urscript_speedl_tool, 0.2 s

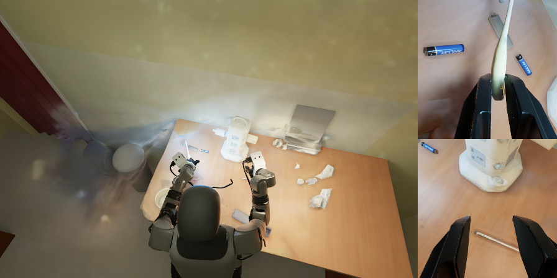R 189 922 468, -25 68 69, 94 1 33, 38. L -96 1005 543, 3 63 78, 72 -55 42, 11. Camera 1074, 0 83 56, 100 0 0

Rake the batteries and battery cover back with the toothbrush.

speedl(in_tool([0.000, 0.000, 0.000, 0.00, 0.00, 0.00]), a=5) # right
rq_move(134) # right
speedl(in_tool([0.009, 0.032, 0.068, -0.10, -0.11, 0.12]), a=5) # left
rq_move(255) # left
